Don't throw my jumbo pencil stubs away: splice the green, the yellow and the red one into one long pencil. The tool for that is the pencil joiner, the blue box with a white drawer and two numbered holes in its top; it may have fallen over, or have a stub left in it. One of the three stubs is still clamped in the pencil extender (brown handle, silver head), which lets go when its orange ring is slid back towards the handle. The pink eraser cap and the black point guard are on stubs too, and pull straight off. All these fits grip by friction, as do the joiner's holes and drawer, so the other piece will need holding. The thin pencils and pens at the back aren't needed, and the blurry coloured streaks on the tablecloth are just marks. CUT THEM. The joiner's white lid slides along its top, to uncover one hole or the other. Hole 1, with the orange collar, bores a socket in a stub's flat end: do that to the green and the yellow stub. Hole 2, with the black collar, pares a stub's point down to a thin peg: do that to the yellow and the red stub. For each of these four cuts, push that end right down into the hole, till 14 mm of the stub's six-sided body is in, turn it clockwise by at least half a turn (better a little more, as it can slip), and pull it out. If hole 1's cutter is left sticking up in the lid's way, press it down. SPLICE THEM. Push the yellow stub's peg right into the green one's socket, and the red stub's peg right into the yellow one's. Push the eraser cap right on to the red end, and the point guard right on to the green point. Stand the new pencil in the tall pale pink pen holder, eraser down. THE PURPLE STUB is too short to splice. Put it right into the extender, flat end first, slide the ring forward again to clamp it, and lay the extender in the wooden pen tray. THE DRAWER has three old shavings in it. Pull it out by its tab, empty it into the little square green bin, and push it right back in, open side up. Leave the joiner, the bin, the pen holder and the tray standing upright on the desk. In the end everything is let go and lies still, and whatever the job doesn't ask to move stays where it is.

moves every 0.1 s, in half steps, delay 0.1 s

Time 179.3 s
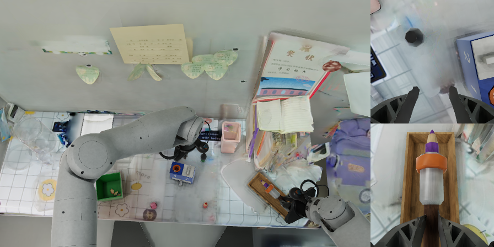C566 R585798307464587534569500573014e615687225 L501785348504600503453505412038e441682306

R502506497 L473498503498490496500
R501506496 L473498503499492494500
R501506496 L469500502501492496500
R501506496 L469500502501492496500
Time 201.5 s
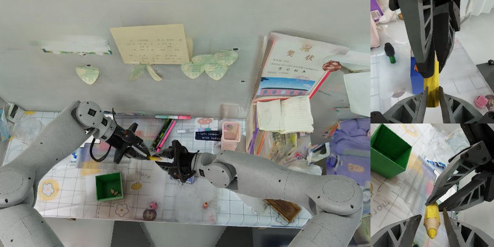C566 R472765333417549526480430569029e590695284 L470767335571564471467494406015e397692288

hold
hold
hold
R500500503500500500471
R502500501500500500471
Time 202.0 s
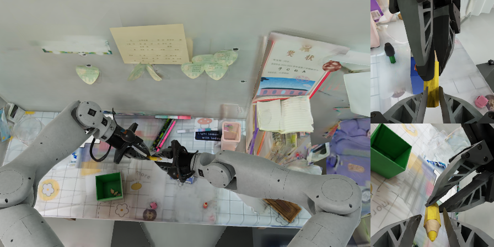C566 R472765334417549526480430569022e589695284 L470767335571564471467494406015e397692288

R500500500500500500484
R500500500500500500486
R500500500500500500486
R500500500500500500486
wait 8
L500500500500500500540
L500500500500500500540
L500500500500500500538
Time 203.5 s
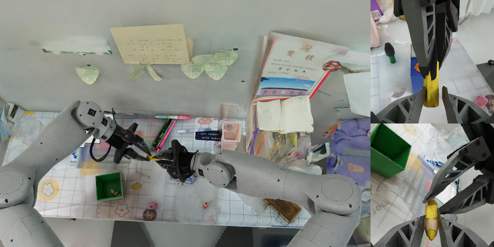C566 R472765334417549526480430569015e589695284 L470767335571564471467494406033e397692288

L500500500500500500517
L501500498500500500505
hold
hold
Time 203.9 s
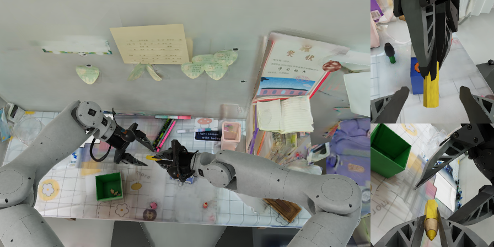C566 R472765334417549526480430569015e589695284 L471767335571564471467494406060e397692287

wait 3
L489494505
L480486508
L476480512
L477480511
L481484509
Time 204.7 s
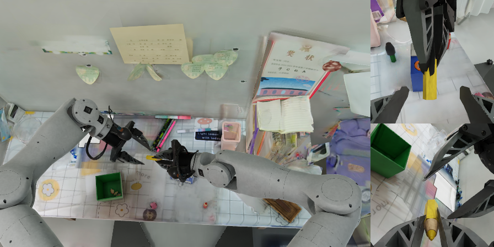C566 R472765334417549526480430569015e589695284 L467764336571564471467493406060e396691287

R504502498499498494490 L481500506500496493500
R508504499499498487490 L480512503501494488500
R508502499501496486490 L474526498498494489500
R507500497499496487490 L477522498498496489500
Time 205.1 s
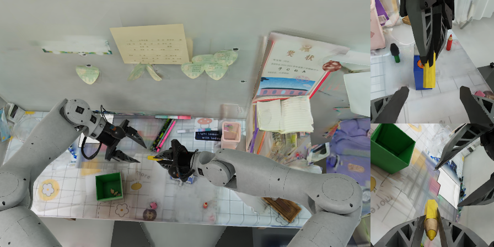C566 R473766334420554525476432569015e589694285 L464764337575560473469496405060e395692286

R511504498500496480490 L487516498496498495500
R514504498502494474490 L495508496e502494504
R514502498500492473490 Le502488504
R516504499500492473490
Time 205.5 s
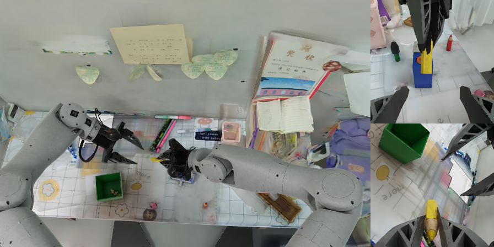C566 R476767333428566522463437568015e587689287 L461766337578557473470496405060e395694286

R509500501530466475490
R503498502559436476490
R503502500566426476490
R503502500565426478490
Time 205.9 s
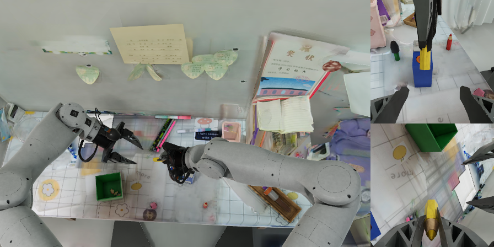C566 R477767333434572521435431532015e584682290 L461766337577557473470496405060e395693286

R504502501565428478490
R504502501565428478490
R504500498565426478490
R504502498566426476490 Le502488504
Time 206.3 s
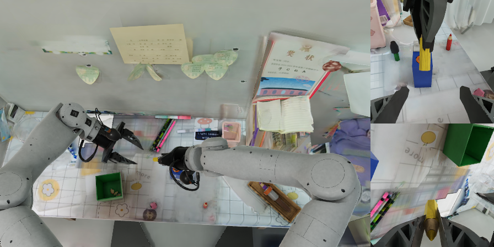C566 R477767333434572521427445460015e580674292 L461766337577557473470496405060e396693286

R504502501566428476490 Le502486504
R503500500565428478490
R503500500565428478490
R503502500566426476490
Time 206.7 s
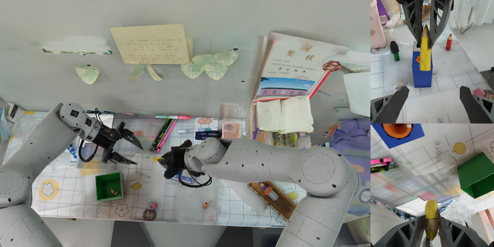C566 R477767333434572521459489410015e574667293 L461766337577557473470496405060e396691287

R504502498566426476490
R506500499565428478490
R504502501565428478490
R504502501565428478490
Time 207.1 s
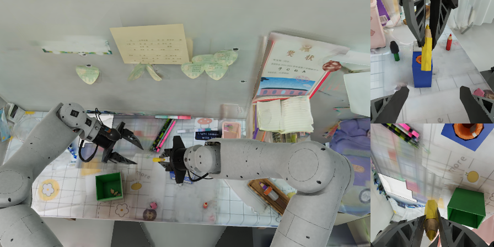C566 R476767333434572521514539409015e566659294 L461766337577557473470496405060e396692287

R504502501565428478490 L506510499501498496500
R506500502566428476490 L511520498502496494500
R504500501566426476490 L514530495499496494500e510512507
R506500502568428478490 L514530495497498493500e513514509
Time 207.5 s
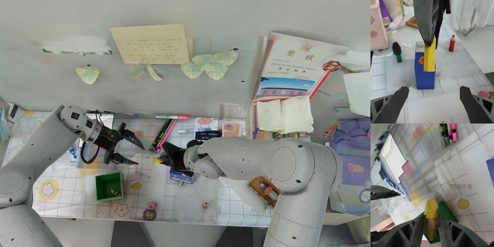C566 R476767333434572521561567458015e556653294 L463768337580555475471498404060e396693287

R516506502536454474490e419458486 L512530494497498493500
R524510498505480466490e411454480 L512530494497498493500
R524504505499488464490 L514528495499498494500
R523502506499490467490 L520526497499498494500
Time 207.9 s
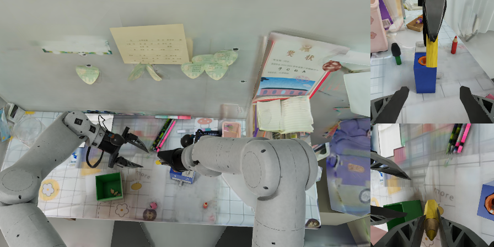C566 R479769332444581516581558493015e542646292 L466774336583551476472499404060e399696288

R514500505500492480490 L514518498
R509500504500492480490e455486484 L512518497498498499500
R519504501497492473490e447488484 L516518499500496497500
R512500504500494480490 L512516497
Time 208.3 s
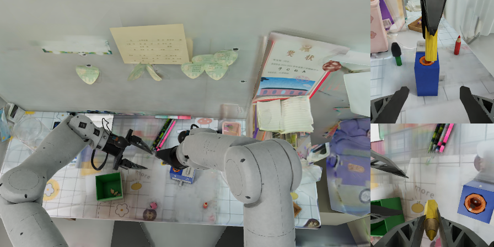C566 R483770332459590511591542497015e534643289 L469777336584549477474499404060e401699289

R513500507498494482490 L512518497498500496500
R517504500498490476490 L514518501499498494500
R512502504500492480490 L514518495
R510502503498492482490e495506504 L512516497
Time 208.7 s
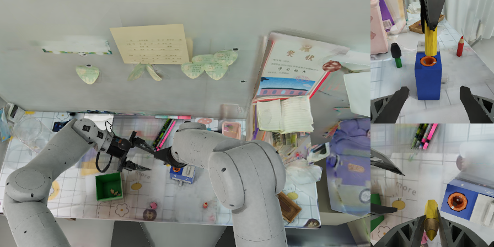C566 R486771332473596508596527501015e527642287 L472780335586546477475500403060e403702290

R513502502495492479490e500510507 L514514498500500497500
R507502500494492481490 L514516498
R503502502498494486490 L508512499
R503502500500496490490 L508510499498498499500
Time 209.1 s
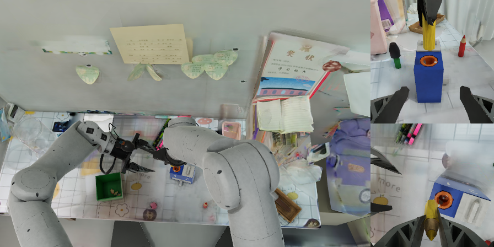C566 R489772332487599504599513506015e525644288 L475783335586545477474500403060e404704290

R507504500497496490490e513512512 L510510500
R507504500497496490490e520514517 L510512497
R502504501497498493490 L508510499501498498500
R501504498497496493490 L506510499
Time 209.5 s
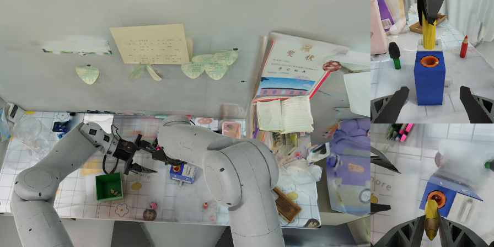C566 R490772332494600502599506509015e525646289 L477784335587544478476500403060e405705290

L502508497
R502504501e515510511 L504506498
R503506500500500497490e519512514 L504506498
R500508500 L504508498498500499500
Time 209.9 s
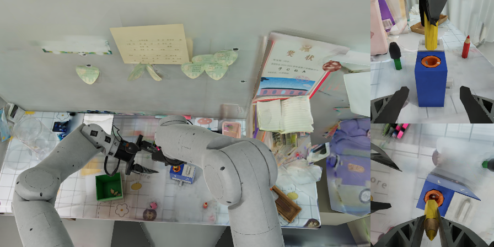C566 R491773331497600501599502511015e525647290 L478785335587543479476500403060e406706290

R499510502 L504508498
R502510504501500498490 L504508498
R502508504 L503506500
R503508502500500497490 L504506501
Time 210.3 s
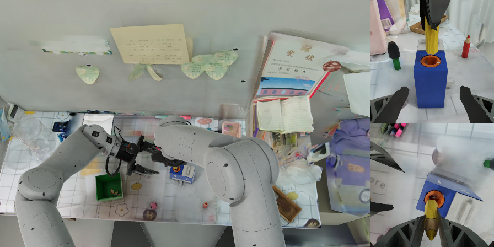C566 R490775331498600501599502511015e526649291 L479786335588543478476500403060e407707291

R503510502e509512509 L504506501501500498500
R504510501500498497490e510514510 L506506499
R500508500 L503506500
R499504502 L503504500
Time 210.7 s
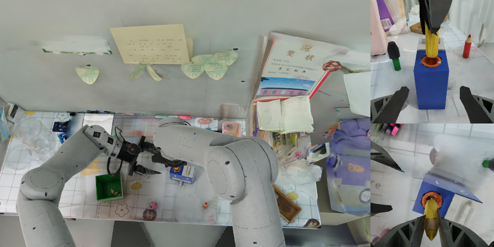C566 R491777331500600500599500512015e527651293 L480787335588542478476501403060e408708291

hold
hold
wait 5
L508506499
L516510495
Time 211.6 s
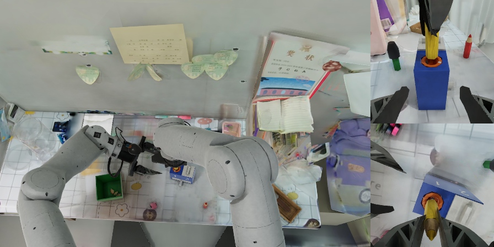C566 R491777331500600500599500512015e527652293 L481787335588542478476501403060e408708291

L520510492
L520510490
L516510492
L513508492
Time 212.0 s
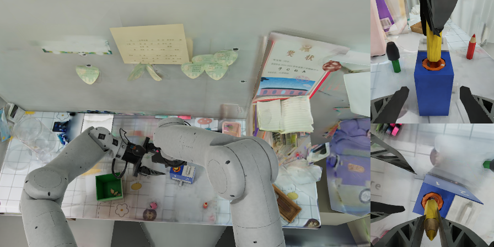C566 R491777331500600500599500512015e527652293 L484789334588542479476501403060e409709291

L512508494
L512508494
L513508492
L511508491
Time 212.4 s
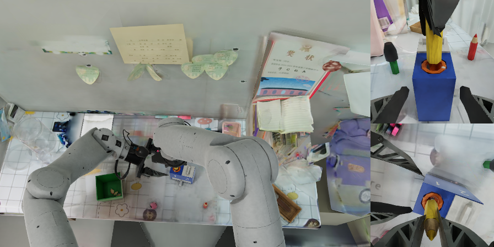C566 R491777331500600500599500512015e527652293 L487790334588542479476501403060e410710292

L510508493
L507506493
L506506495
L506506495
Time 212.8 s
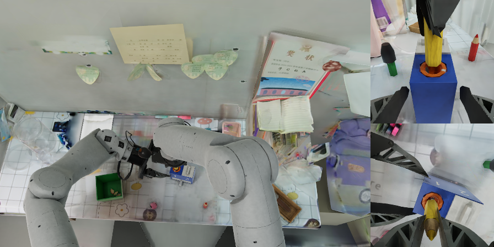C566 R491777331500600500599500512015e527652293 L489791333588542479476501403060e411710292

L509506494
L509506494
L509506494
L507506493
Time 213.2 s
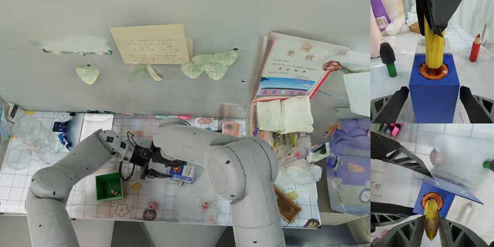C566 R491777331500600500599500512015e527652293 L490792333588542479476501403060e412711292

L507506493
L507506493
L509506494
L506506495
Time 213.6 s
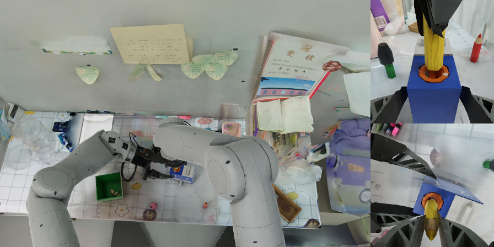C566 R491777331500600500599500512015e527652293 L492792332588542479476501403060e413711292

L502504497
L498504499
L498504499
L498502496
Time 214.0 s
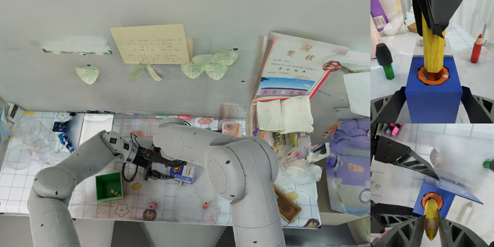C566 R491777331500600500599500512015e527652293 L493793332588542479476501403060e413711293

hold
hold
hold
hold
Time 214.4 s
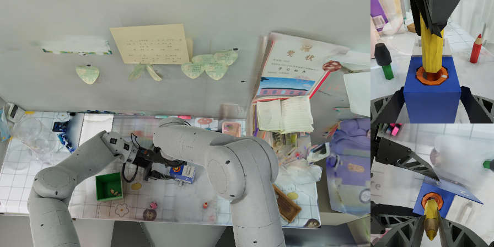C566 R491777331500600500599500512015e527652293 L493793332588542478476501403060e413712292

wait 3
R500502500 L499500502500498500470
L499500502500498500470
R501502498 L500500500500500500482
R503502500498500499490 L500500500500500500487
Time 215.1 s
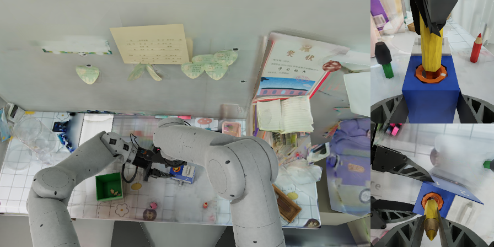C566 R491778331500600501599500512015e527652293 L492793332588542479477500403044e413711292

R503504500 L500500500500500500487
R501504498 L500500500500500500487
R502504497
hold
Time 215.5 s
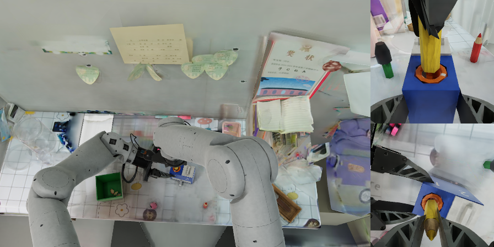C566 R491778332500600500599500512015e527652293 L492793332588542479477500403044e413711292

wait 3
R501504498497500500490
R500508500
R499508502
R500510500
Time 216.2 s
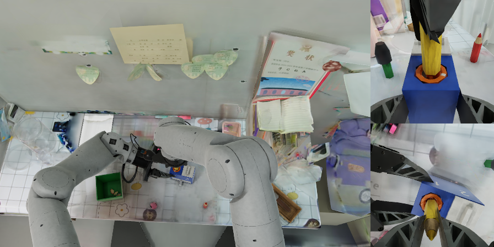C566 R491779331500600499599500511015e527653294 L492793332588542479477500403044e413711292

R500512500
R502514501
R500514500
R500514500
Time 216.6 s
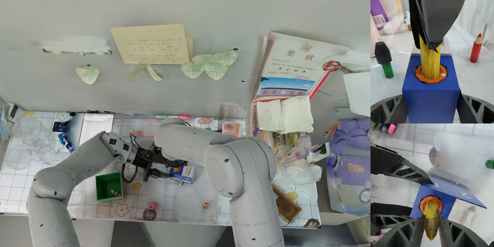C566 R491781332500600499599500511015e527655294 L492793332588542479477500403044e413711292

R501512498
R501510498
R501508498
R500506500
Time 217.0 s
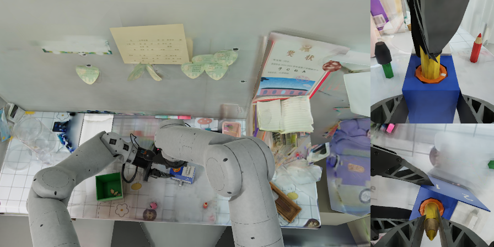C566 R491783332500600499599500511015e527656295 L492793332588542479477500403044e413711292

R501504498
R501504498
R501504498
R501504498
R501504498
R501504498
R501504498500534500490
R501504498501568498490
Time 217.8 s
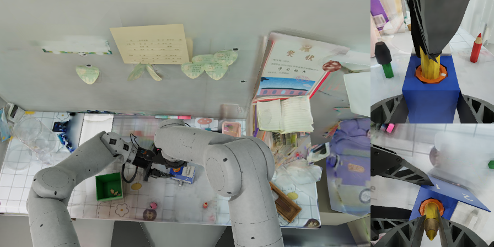C566 R491783332500600499600500506015e527656295 L492793332588542479477500403044e413711292

R501504498500580497490
R501504498498580499490e523514512
R501504498500580500490e529514511
R501504498500580500490
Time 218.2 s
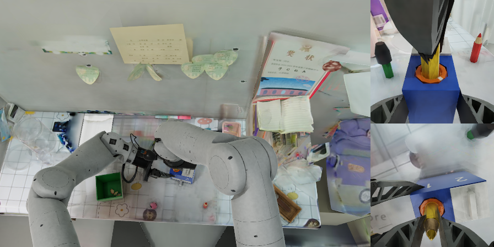C566 R491783331500600499587499451015e529657296 L492793332588542479477500403044e413711292

R501504498500578500490
R501504498500578500490
R501504498500580500490
R500504497500580500490
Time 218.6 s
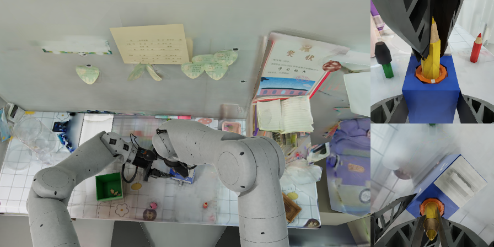C566 R491783331500600499544499410015e533659298 L492793332588542479477500403044e413711292

R498504499500578500490
R498504499500578500490
R498504499500578500490e515514506
R498504499500578500490e508508503
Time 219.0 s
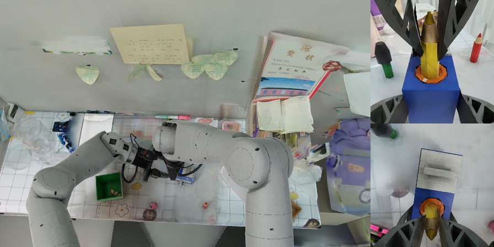C566 R491783331500600499485499401015e539663299 L492793332588542479477500403044e413711292

R500504500500578500490
R498504499500578500490
R498504499500578500490e485492497
R498504499500578500490e475486494
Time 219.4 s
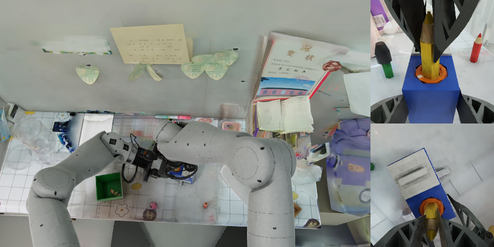C566 R491783331500600499432499427015e540663299 L492793332588542479477500403044e413711292

R500504500501576498490
R500504500501578498490
R499504502501578498490
R499504502501578498490
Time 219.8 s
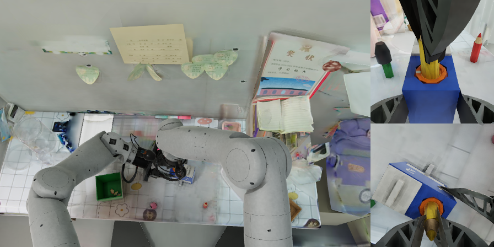C566 R491783331500600499403500477015e537661299 L492793332588542479477500403044e413711292

R499504502501578498490
R500504500501580498490
R499504502500580500490
R499504502500580500490
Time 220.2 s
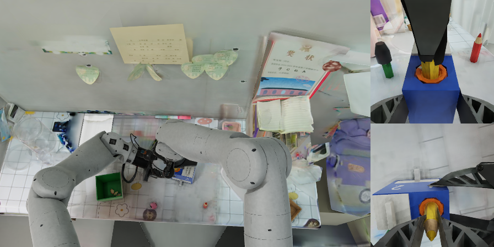C566 R491783331501600499407501535015e537661299 L492793332588542479477500403044e413711292

R499490502500546500490
R502476501502510501490
R502454501
R499440504
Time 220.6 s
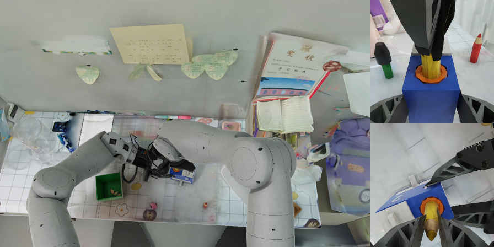C566 R491780331500600499419501559015e540661299 L493793331588542479477500403044e413711292

R498462503
R496486502
hold
hold
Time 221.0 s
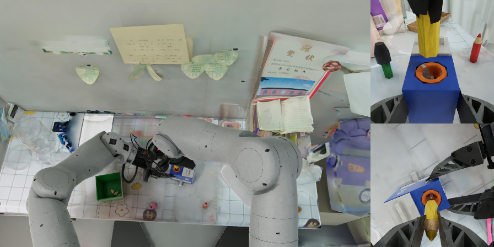C566 R491774331500600499419501559015e541656297 L493793331588542479477500403044e413711292

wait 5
R509488474501514498490
R516480447501530498490
R514482451500522500490
R514506451500520500490
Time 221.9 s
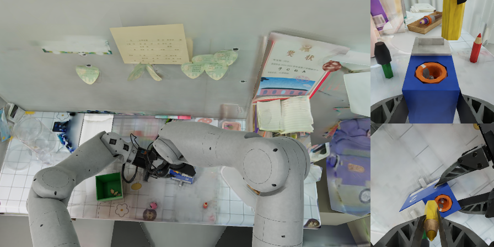C566 R493772325501600500428501569015e544654296 L492793331588542479477500403044e413711292

R515526445500528500490
R514524453498518499490
R511534461498516499490
R510546458500522500490
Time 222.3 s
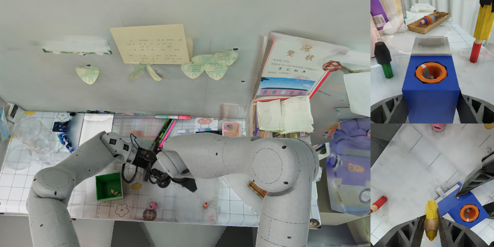C566 R495775317501600501440500580015e548654296 L492793331588542479477500403044e413711292

R512550452498518499490
R512554459498514499490
R510558465498514499490
R512556467497514500490
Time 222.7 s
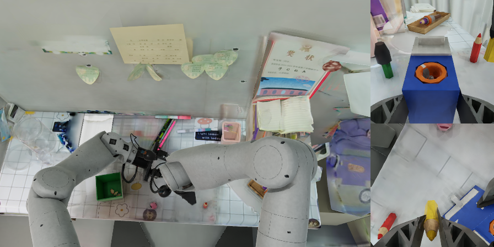C566 R497785310501600501451499587015e550660298 L492793331588542479477500403044e413711292

R509544474497510500490
R507538483498506499490
R504532491
R505528494
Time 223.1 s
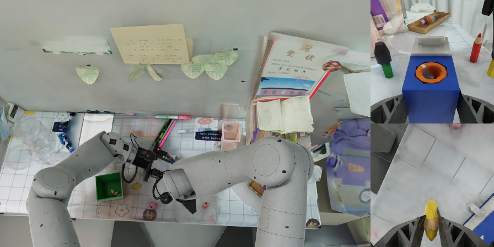C566 R498793305501600500456500590015e551668300 L492793331588542479477500403044e413711292

R504520495
R502518497
R501516498
R501516498
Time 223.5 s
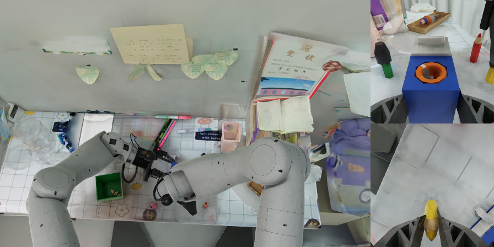C566 R499797305501600500457500590015e550671301 L492793331588542479477500403044e413711292

R500516500
R500516500
R501514498
R501508498
